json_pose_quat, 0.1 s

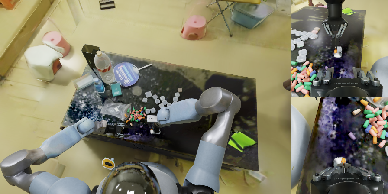R 372 -87 37, 1 20 -98, 100 -4 0, 3. L 346 60 92, 0 -82 -57, -100 1 0, 49. Camera 71 -37 1253, 41 -1 -91, -3 -100 -1
{"right": {"position": [0.372, -0.087, 0.037], "rotation": [0.071, -0.717, -0.689, -0.074], "gripper": 0.003}, "left": {"position": [0.346, 0.060, 0.092], "rotation": [0.327, 0.625, -0.630, 0.326], "gripper": 0.049}}

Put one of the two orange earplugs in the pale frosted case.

{"right": {"position": [0.365, -0.091, 0.037], "rotation": [0.072, -0.712, -0.695, -0.074], "gripper": 0.001}, "left": {"gripper": 0.050}}
